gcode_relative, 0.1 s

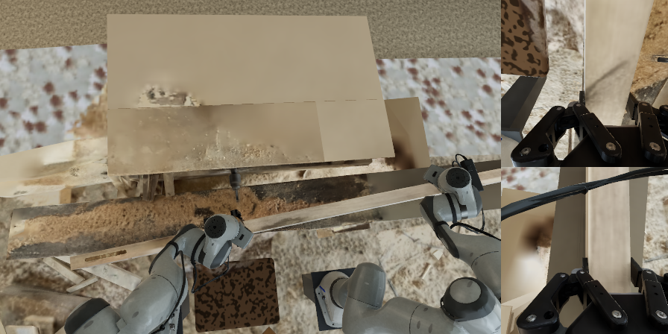R 374 -866 148, 3 -41 -91, -100 -9 1, 53. L 291 -9 149, 2 -24 -97, 100 9 0, 53. Camera 222 -21 1489, 23 -3 -97, -11 -99 1

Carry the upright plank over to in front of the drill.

T1 G91 G1 X0.2 Y-0.7 Z3.8 A0.0 B0.0 C0.0 S12.9
T2 G91 G1 X0.6 Y-1.7 Z3.2 A-0.1 B-0.2 C0.0 S13.3
